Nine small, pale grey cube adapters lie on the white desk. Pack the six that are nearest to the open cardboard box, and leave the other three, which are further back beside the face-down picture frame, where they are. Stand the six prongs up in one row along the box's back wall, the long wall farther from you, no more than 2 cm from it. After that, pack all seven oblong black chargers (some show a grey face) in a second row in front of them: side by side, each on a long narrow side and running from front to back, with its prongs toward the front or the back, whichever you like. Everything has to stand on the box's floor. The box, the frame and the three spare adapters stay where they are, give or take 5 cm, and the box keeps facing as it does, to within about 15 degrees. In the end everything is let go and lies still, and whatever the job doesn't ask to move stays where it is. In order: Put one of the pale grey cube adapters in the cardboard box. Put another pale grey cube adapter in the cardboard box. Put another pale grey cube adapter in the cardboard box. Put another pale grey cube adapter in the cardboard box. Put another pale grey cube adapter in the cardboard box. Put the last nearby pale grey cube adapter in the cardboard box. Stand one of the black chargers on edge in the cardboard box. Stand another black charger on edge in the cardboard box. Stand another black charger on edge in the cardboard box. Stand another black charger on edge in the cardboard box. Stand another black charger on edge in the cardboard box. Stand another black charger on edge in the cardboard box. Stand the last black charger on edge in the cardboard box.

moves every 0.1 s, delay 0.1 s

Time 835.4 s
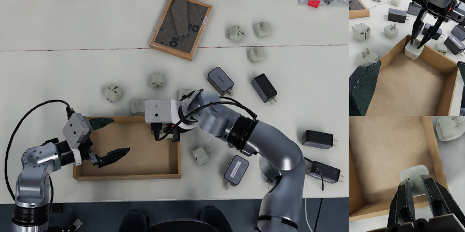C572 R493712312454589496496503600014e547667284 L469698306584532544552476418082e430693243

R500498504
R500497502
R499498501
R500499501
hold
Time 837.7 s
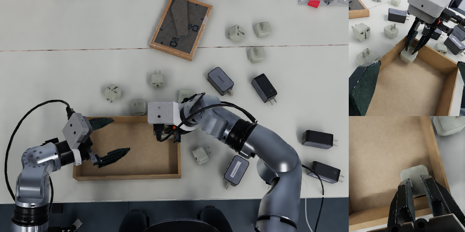C572 R493719313453588498498502600014e546672283 L469698306584532544552476418082e430693243

hold
hold
hold
hold
R500499500500499500514 L500501501501501501460
R500499500500499500507 L501501501502503502460
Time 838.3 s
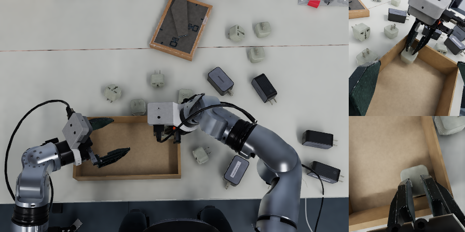C572 R493719313453588497498502600014e546672283 L469698306584532544552476418075e430692243

R500497500 L501503503504507506464
R500496501 L501504505507510510483
R501493501 L501505507508513513493
R501491501 L502507506509515514500
R501487499 L502508507509516514500
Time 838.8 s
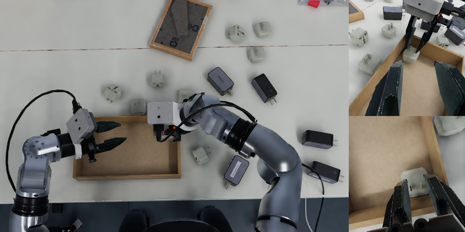C572 R493718313453588497497501600020e547671283 L471698308586538535542488410033e429690248

R501484499 L502510506509516515500
R502481497500498500500 L501509507510516515500
R503479496499497500500 L500509507510516515500
R507481493499495499500 L500508507510516515500
R510485491500493499500 L501508507509516515500e503485518
